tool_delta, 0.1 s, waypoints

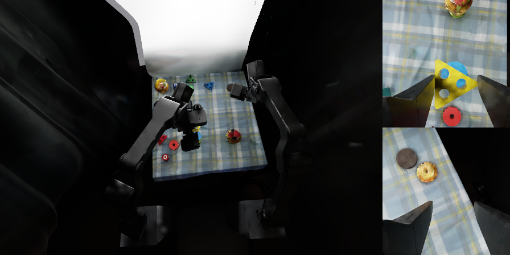R 255 765 447, 14 91 38, 94 0 -33, 47. L 6 727 284, 40 91 7, 15 1 -99, 44. Camera 875, -1 93 38, 100 1 0

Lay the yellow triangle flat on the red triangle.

R500500500500501501501 L480497496499500502495
